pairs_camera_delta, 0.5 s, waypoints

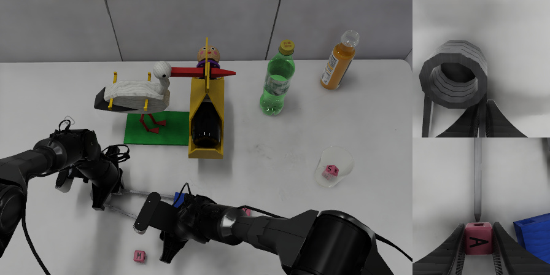R -79 204 861, -32 31 89, 37 -82 42, 21. L -205 120 909, 17 49 86, 14 -87 47, 6. Camera 879, 0 -46 -89

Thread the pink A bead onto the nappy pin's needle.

R: position x=-26 y=-9 z=+5 rotation rx=-0.4 ry=+0.5 rz=+0.1 grip=-12 | L: position x=+0 y=-1 z=+0 rotation rx=+0.1 ry=+0.0 rz=-0.1 grip=-6
